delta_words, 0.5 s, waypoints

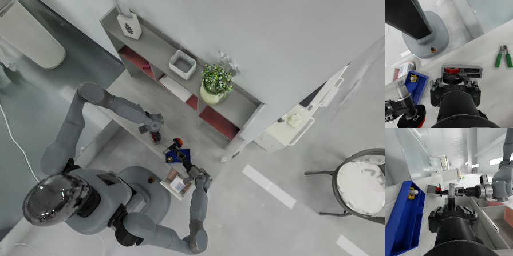R -120 1483 251, -64 8 77, 6 -99 15, 22. L -234 1528 341, -8 100 -3, -41 0 91, 72. Camera 1611, 0 97 25, 100 0 0

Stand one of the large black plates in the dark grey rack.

R up 1 tipaway 0 close 22 L left 10 up 8 near 6 tipnear 1 tipleft 1 close 41
